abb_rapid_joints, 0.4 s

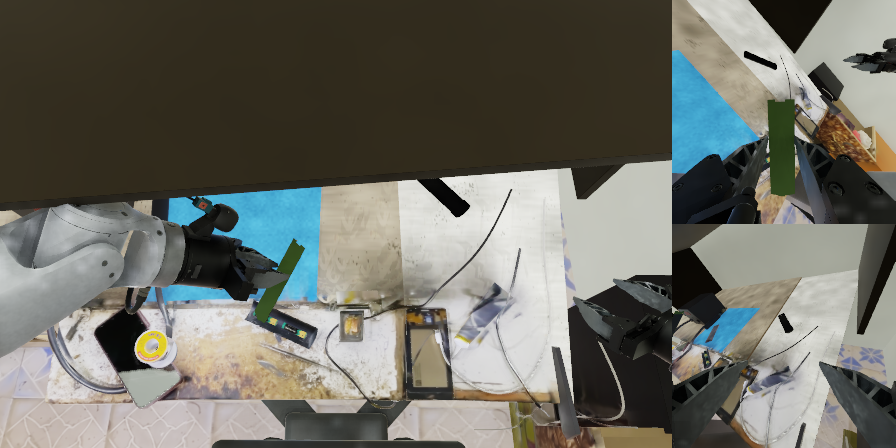R joints 7 43 -36 -117 63 15 38, 259 -357 185, 67 48 -57, 38 -88 -30, 82. L joints 52 -11 -28 -125 -88 42 -13, 283 86 184, 9 -71 -70, -67 -56 49, 31. Camera 93 2 837, 38 0 -93, 0 -100 0
T_ROB_R: MoveAbsJ [7.3,42.9,-35.5,-117.4,63.4,15.1,38.4], vmax, fine, tool0;
T_ROB_R: g_MoveTo 82.2;
T_ROB_L: MoveAbsJ [52.0,-11.0,-27.9,-125.4,-87.8,41.8,-13.5], vmax, fine, tool0;
T_ROB_L: g_MoveTo 31.0;

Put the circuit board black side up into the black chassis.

T_ROB_R: MoveAbsJ [18.2,26.7,-52.6,-111.5,87.7,21.4,41.7], vmax, fine, tool0;
T_ROB_R: g_MoveTo 71.0;
T_ROB_L: MoveAbsJ [51.9,-13.8,-29.2,-121.8,-107.5,41.9,-4.5], vmax, fine, tool0;
T_ROB_L: g_MoveTo 28.3;
